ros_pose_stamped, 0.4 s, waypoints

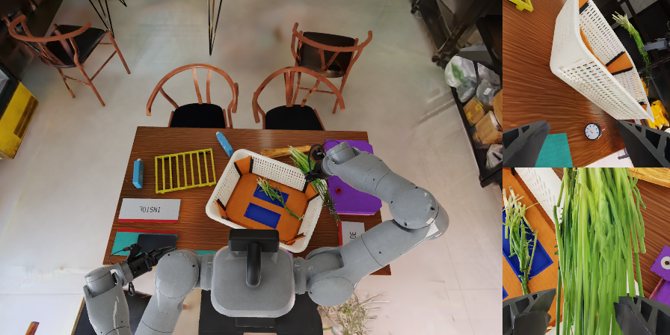R 419 -228 193, 23 23 -95, 52 -85 -8, 46. L 117 315 154, 56 -76 -34, -26 -55 80, 52. Camera -129 -13 1305, 46 3 -89, 4 -100 -2
right_pose: {position: {x: 0.4191, y: -0.2282, z: 0.1932}, orientation: {x: -0.951, y: -0.263, z: -0.141, w: 0.081}}
right_gripper: {position: 0.0462}
left_pose: {position: {x: 0.1174, y: 0.3147, z: 0.1537}, orientation: {x: 0.817, y: 0.030, z: 0.325, w: 0.475}}
left_gripper: {position: 0.0516}

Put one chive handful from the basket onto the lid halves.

right_pose: {position: {x: 0.4613, y: -0.3353, z: 0.1772}, orientation: {x: -0.975, y: -0.152, z: -0.149, w: 0.062}}
right_gripper: {position: 0.0432}
left_pose: {position: {x: 0.0355, y: 0.2852, z: 0.0789}, orientation: {x: 0.742, y: 0.272, z: 0.319, w: 0.523}}
left_gripper: {position: 0.0419}
